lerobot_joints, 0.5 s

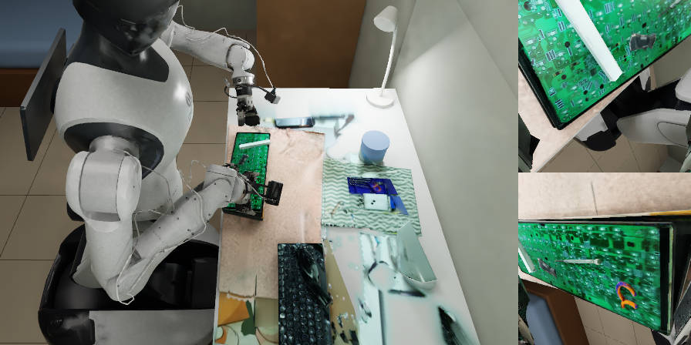R joints -90 -76 49 -120 -44 55 48, 281 41 76, 38 48 -79, -20 -79 -58, 120. L joints 107 -33 -94 -91 -6 -34 -66, 258 342 73, 11 -71 -69, -29 -69 66, 120. Camera 290 -731 1116, 1 64 -77, 100 0 1
{"right_j1.pos": -90.5, "right_j2.pos": -76.5, "right_j3.pos": 49.2, "right_j4.pos": -119.6, "right_j5.pos": -44.3, "right_j6.pos": 55.0, "right_j7.pos": 47.6, "right_grip.pos": 100, "left_j1.pos": 107.3, "left_j2.pos": -32.6, "left_j3.pos": -93.8, "left_j4.pos": -91.0, "left_j5.pos": -6.0, "left_j6.pos": -34.2, "left_j7.pos": -66.4, "left_grip.pos": 100}

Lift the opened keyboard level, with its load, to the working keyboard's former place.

{"right_j1.pos": -95.4, "right_j2.pos": -80.2, "right_j3.pos": 51.2, "right_j4.pos": -118.1, "right_j5.pos": -50.4, "right_j6.pos": 49.8, "right_j7.pos": 46.0, "right_grip.pos": 100, "left_j1.pos": 106.7, "left_j2.pos": -33.4, "left_j3.pos": -92.8, "left_j4.pos": -91.3, "left_j5.pos": -4.2, "left_j6.pos": -32.7, "left_j7.pos": -65.6, "left_grip.pos": 100}
